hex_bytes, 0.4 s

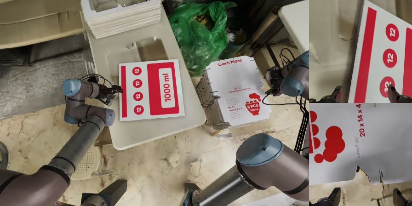R 607 938 347, 0 100 0, -4 0 100, 87. L -248 954 315, 43 88 18, 86 -47 22, 80. Camera 1036, -3 96 26, 100 3 0

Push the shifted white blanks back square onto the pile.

8057FE7AB8008008000018037FC7FE800800800153
